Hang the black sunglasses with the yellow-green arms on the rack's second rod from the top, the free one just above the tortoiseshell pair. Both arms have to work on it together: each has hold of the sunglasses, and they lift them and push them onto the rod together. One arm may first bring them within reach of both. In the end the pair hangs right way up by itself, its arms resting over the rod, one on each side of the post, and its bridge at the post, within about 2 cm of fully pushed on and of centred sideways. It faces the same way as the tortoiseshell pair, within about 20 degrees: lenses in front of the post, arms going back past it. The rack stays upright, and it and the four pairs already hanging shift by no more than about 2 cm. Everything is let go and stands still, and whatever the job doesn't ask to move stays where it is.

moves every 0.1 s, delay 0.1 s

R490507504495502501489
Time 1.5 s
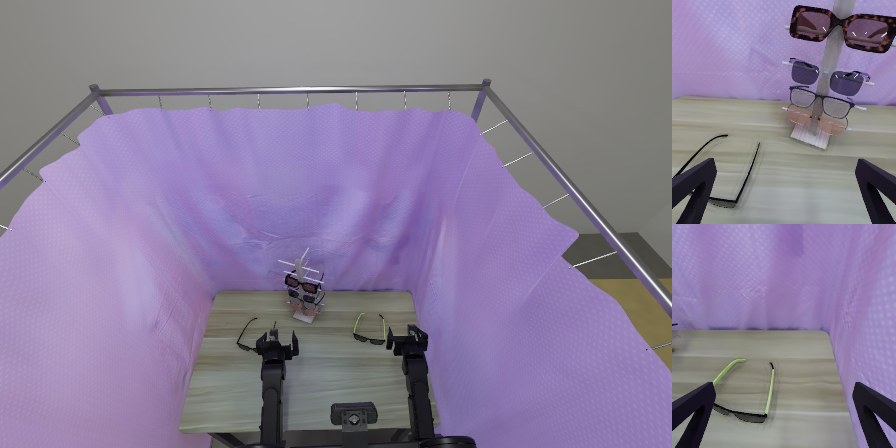C547 R562783382496536593600502504099e575795267 L447784377495537593600499505099e443795260

R479514509490504501489
R466517514488504503482
R461518516488503504489
R469516513490503503494
R471519512489503502488e488498525
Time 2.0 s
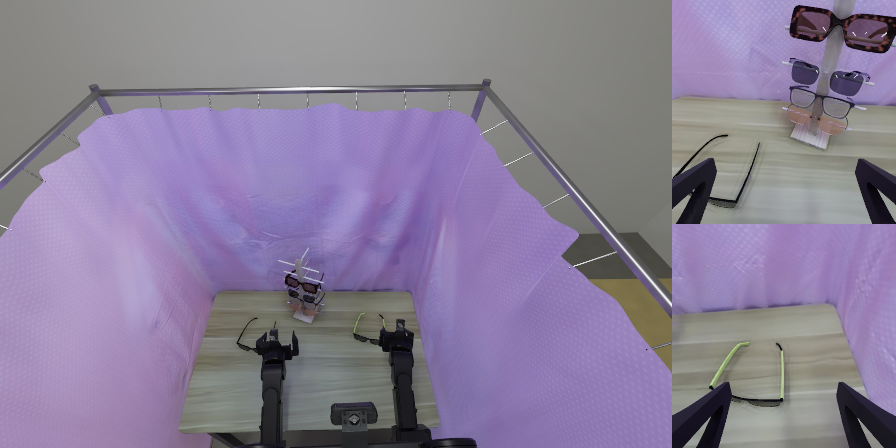C547 R554791385503553585600504494076e566796274 L447784377495537593600499505099e443795260

R469520514488503502488e491497530
R470517514490501500494
R472518514489503501489
R468523513487503502488e486493531
R468520514489502502494e494492532
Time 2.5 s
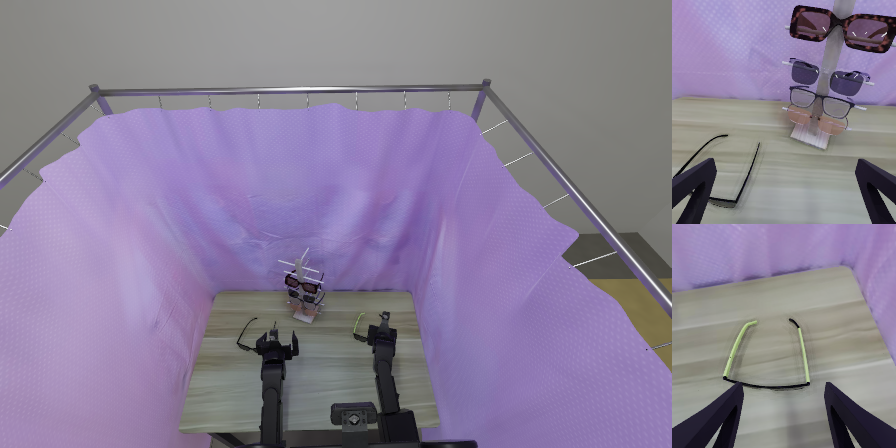C547 R540802390509571569598505482051e557794287 L447784377495537593600499505099e443795260

R471520515489501500490
R475526514488503500490
R471526514488503501494e488488533
R473527514488503501500e494486535
R480525515490501499500
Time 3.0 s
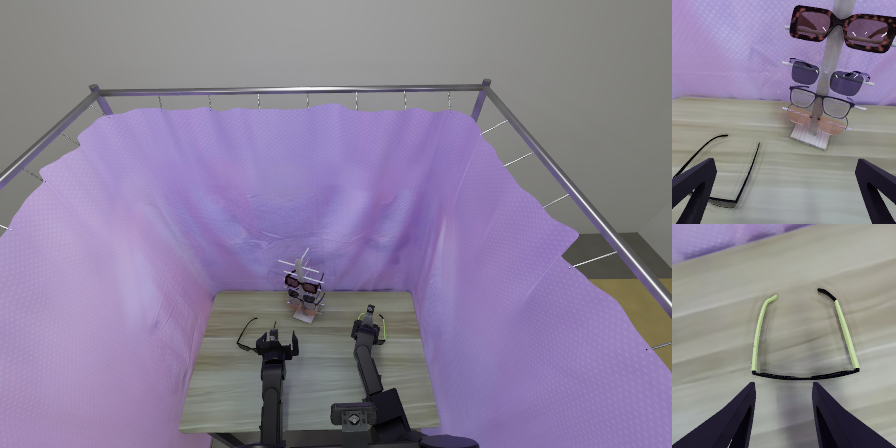C547 R529811395510583556597505475040e551790299 L447784377495537593600499505099e443795260

R484524512491502500500
R483521508492501501500
R489513505495501501500e503490519
R497511505497501500500e510491519
R501508508499498495500
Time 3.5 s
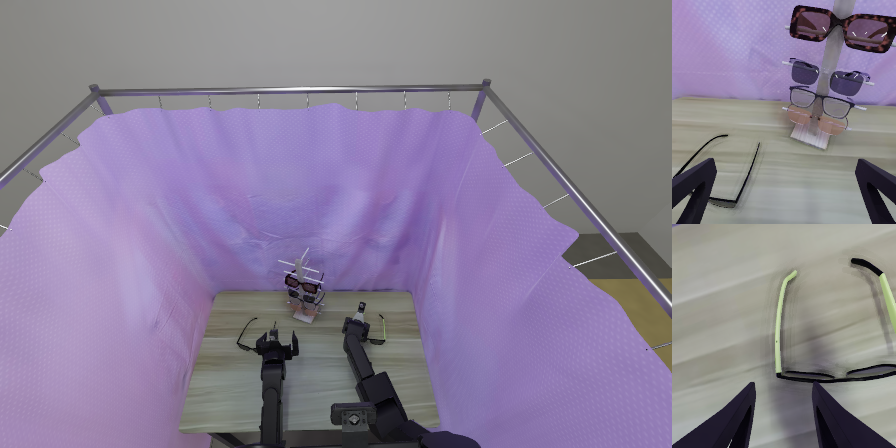C547 R521821399510589544596504471040e548785310 L447784377495537593600499505099e443795260

R498509506497500498500
R495508505
R494506505498500500500e504492513
R493506504e505492514
R499503507500498496500
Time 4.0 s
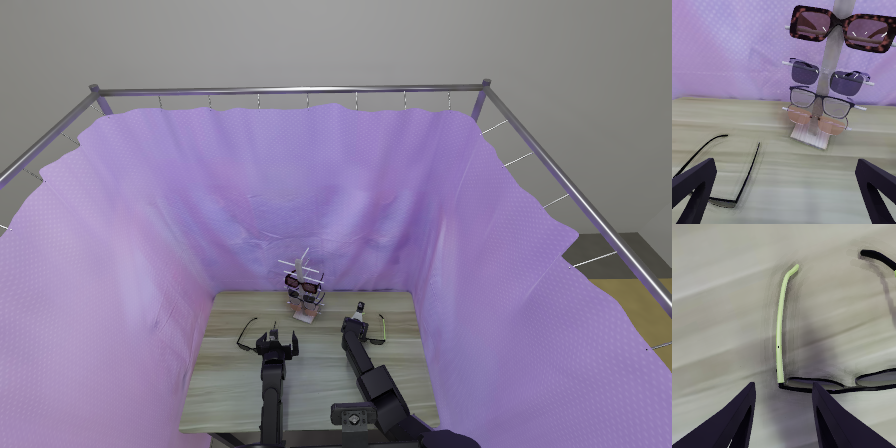C547 R520825401511591541595503470040e549782315 L447784377495537593600499505099e443795260

R503506505
R501505502
Re503496506
R499498502e503497505
R502497504
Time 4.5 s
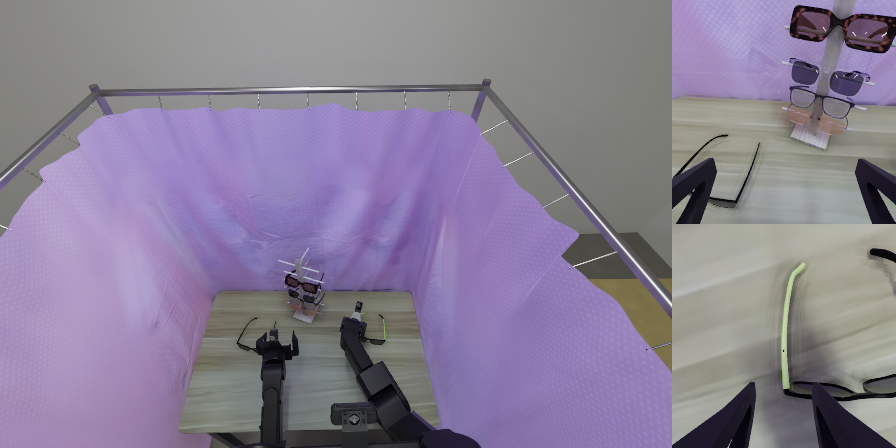C547 R519827402511591540596501470040e550781318 L447784377495537593600499505099e443795260

R503498503
R503498503
R502498502
R501499502
hold
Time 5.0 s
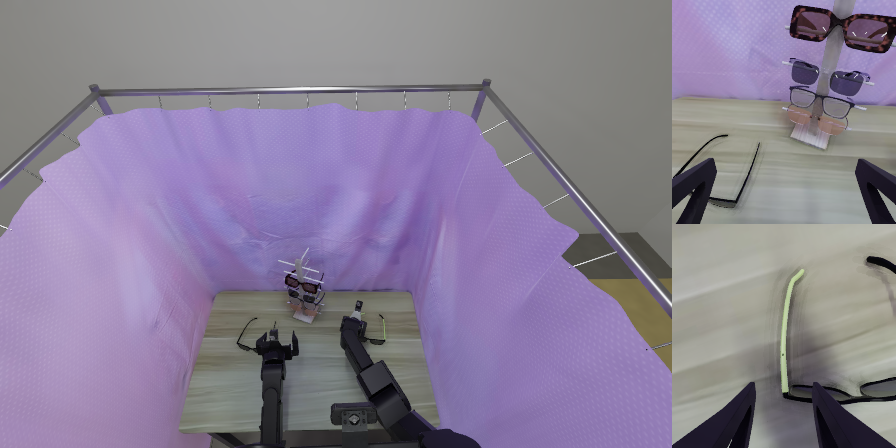C547 R520827402512591540596500470040e550780318 L447784377495537593600499505099e443795260

hold
hold
hold
R501504504493500503500
R503509509486500505500
R507515514486501505500
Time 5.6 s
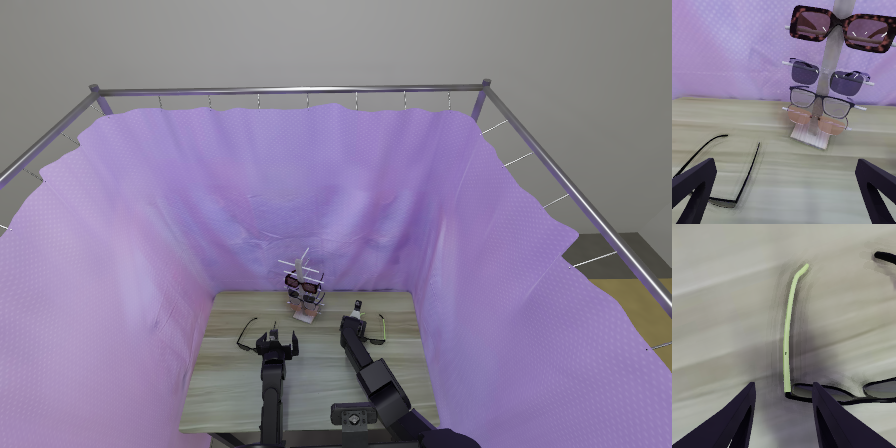C547 R519828404509594533596500473040e550777322 L447784377495537593600499505099e443795260

R508524512488502504500
R505532502491502502500
R501533496493501502500e495483517
R494520493495500502500e496490509
R500507496497499498500
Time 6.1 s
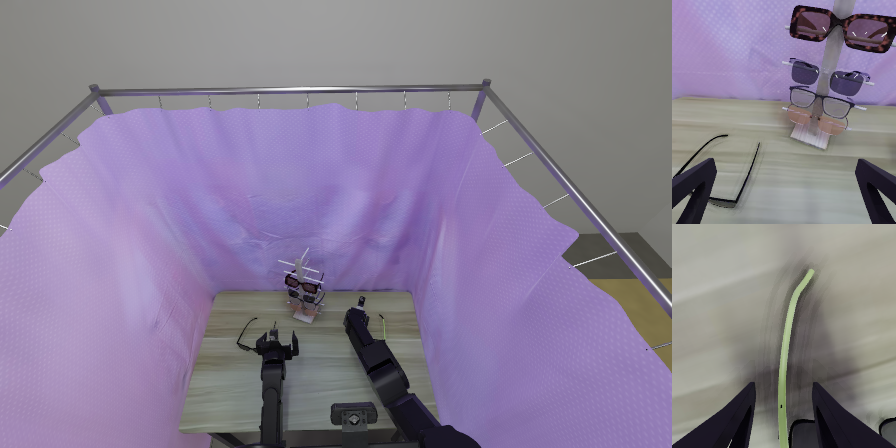C547 R522838409506597522596501471040e549768332 L447784377495537593600499505099e443795259

R495500499499500501460 L508510496499502500500
R495499499500500501460 L516519493499504500500
R494500499500500501476 L523529488497505499492
R493500499 L526536486496506499492
R494500499 L527536487496506499500
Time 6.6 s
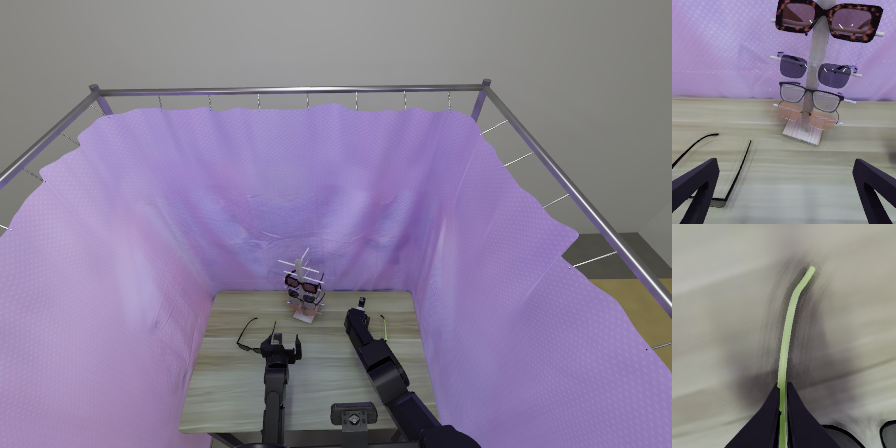C547 R523838408507598521596499471004e549767334 L453790374501536593600499499091e444795256

R497501499 L518525491496504499500
R500501499 L519523492497504499495
L523525491498505499495
L529535486496506499500
Re505497503 L521528489496504499500
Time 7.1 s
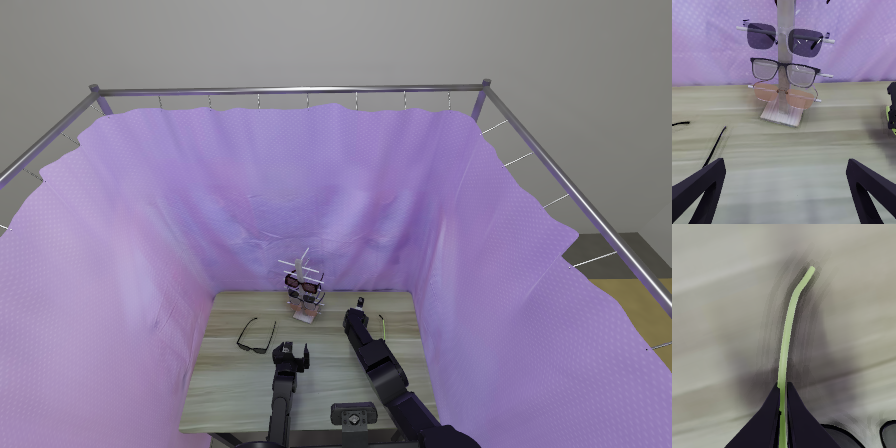C547 R522838408507598521596500471004e549767333 L463801371508538592600499492086e446795251

R498495497e507501500 L521526490496504499493
R501488496501497497497 L524525491498504499494
R497484497 L530533487496505499500
R496491497 L522527488496504499500e500499496
R490493491502498501497 L522525490496504499494e499500499
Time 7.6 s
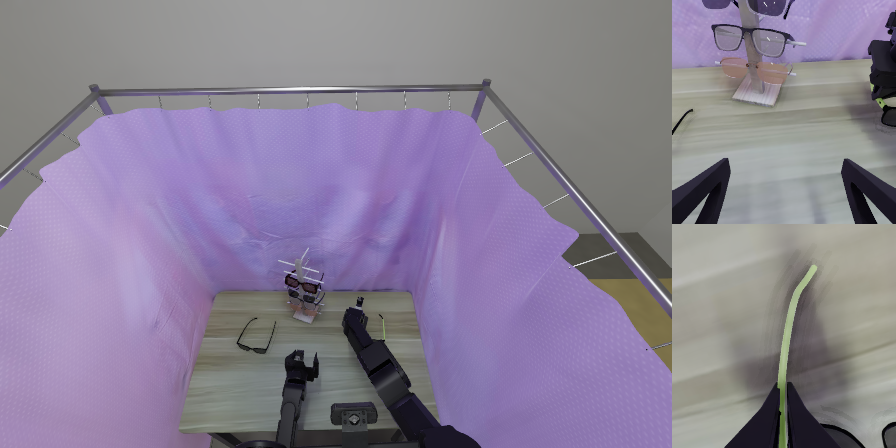C547 R520834406507598521596499472004e551769332 L473812367514541590599497486079e448795249

R486492484501497501497 L525525491498506500494
R481494479501496502497e509513487 L527532489497506500500
R487495486502497501497e508507493 L519525490496504500500
R489498489502496500497 L522523490496503500500
R487503484501497501497 L530522492498504499500
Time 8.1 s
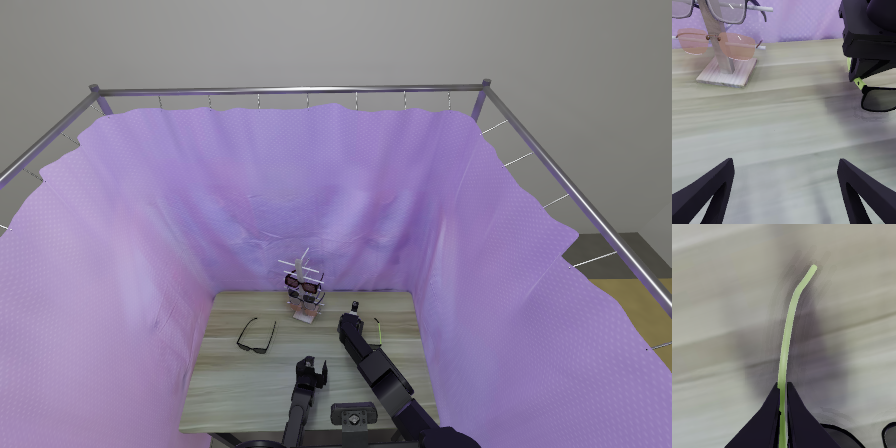C547 R515832399506597522597499476004e552773327 L481822365520543588598498479073e449795249

R482509477500497501497 L538527490497505498500
R486507481 L526520493497503500500
R489506489 L525515496497502500500e504502509
R490505496501498502497 L528512499499502499500e504502512
R490507495e502499502 L532512499499504500500
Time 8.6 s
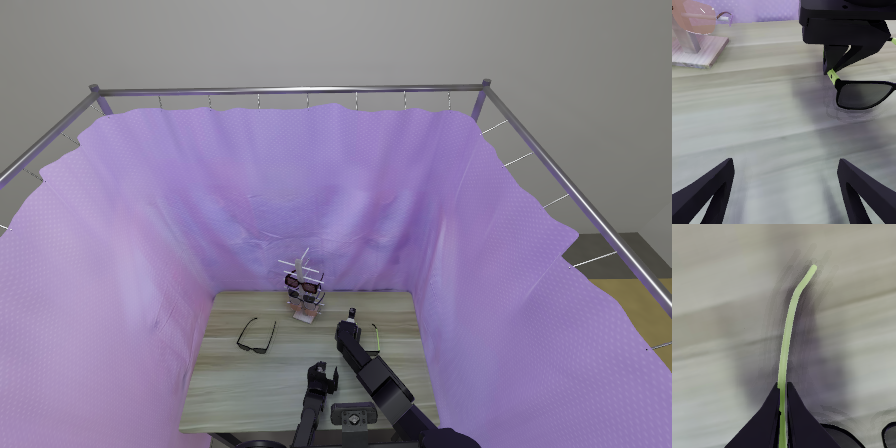C547 R512835394506597522598499478004e552776324 L495831362525545586596496474073e453795251

R492509492e503499502 L523510500499502500500
R497507495 L521506500
R502506496 L518503502e502501511
R501505496 L515502503e499501512
R501503497 L515500503
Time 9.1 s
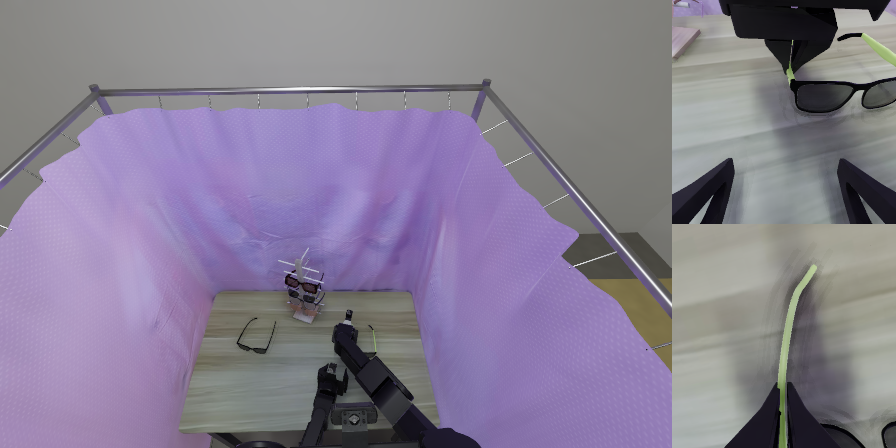C547 R510837392504597522598500479004e552776324 L503834363526546585596495473073e455796254

R501503497 L508503502
R501503497 L509503501
R501503497e506496505 L511501502
R501502498e507496506 L514499502500501499500e499500511
R504498503502498498497 L511498503e497500511
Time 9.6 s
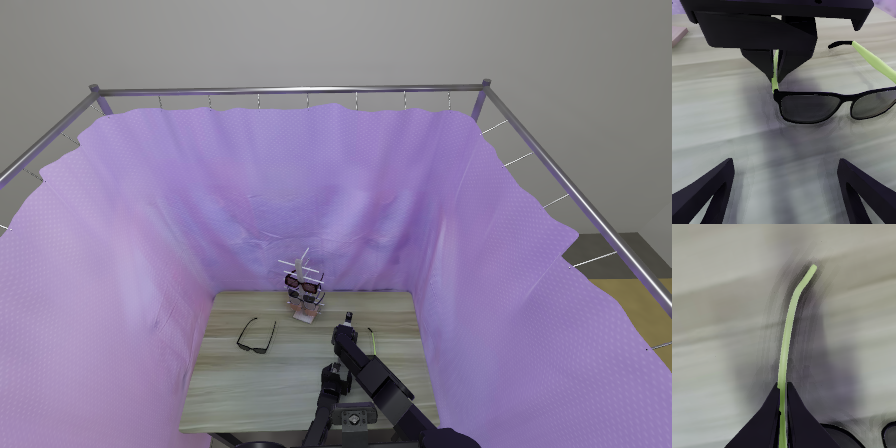C547 R509839390504598520598500479004e553776325 L506835363525546585596495474073e456796257

R500497503 L507498502
R499498501500500501527 L497502501
R499498501500500501527 L496503501
R499498502501500500520 L496503501
R498498501 L496502501
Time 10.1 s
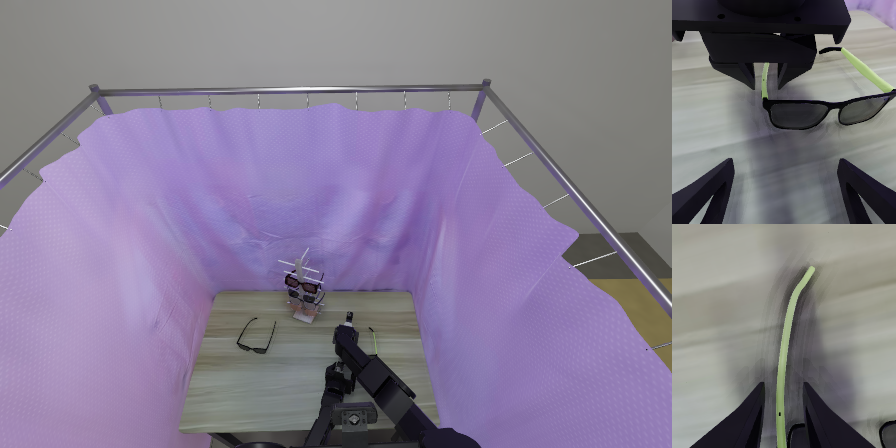C547 R511839391505598521598499479028e553775325 L509834364528545585596494472073e456796259

R497499500 L497501501
R497499500
R498499500
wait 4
R501487496500502504500
R502475492501503509500
